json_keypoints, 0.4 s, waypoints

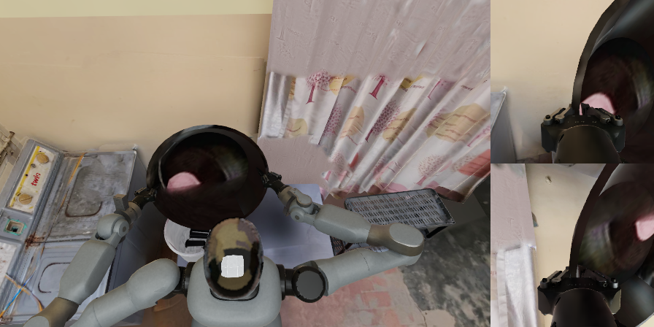R 512 -86 508, 78 57 -25, -53 82 20, 13. L 426 359 499, 87 -28 -41, -21 -96 20, 12. Camera -176 -17 1560, 56 0 -83, 2 -100 2
{"right": {"points": [417.7, -153.8, 537.9, 520.6, -99.1, 505.0, 503.1, -72.2, 511.4]}, "left": {"points": [321.5, 391.6, 548.3, 422.5, 343.1, 502.4, 429.2, 374.0, 495.8]}}

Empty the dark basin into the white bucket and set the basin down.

{"right": {"points": [423.2, -172.7, 539.3, 521.2, -115.1, 499.6, 511.1, -98.4, 504.0]}, "left": {"points": [336.6, 374.0, 547.7, 434.5, 329.6, 493.5, 438.7, 348.7, 489.1]}}
